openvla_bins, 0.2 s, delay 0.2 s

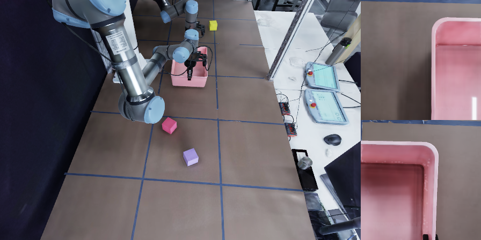R 59 -273 1316, -1 58 82, -4 82 -58, 7. L 69 -531 1496, -1 57 82, -4 82 -57, 7. Camera 1017, 0 -58 -82

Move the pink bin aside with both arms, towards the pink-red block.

125 128 129 128 129 130 0 127 128 128 128 129 130 1
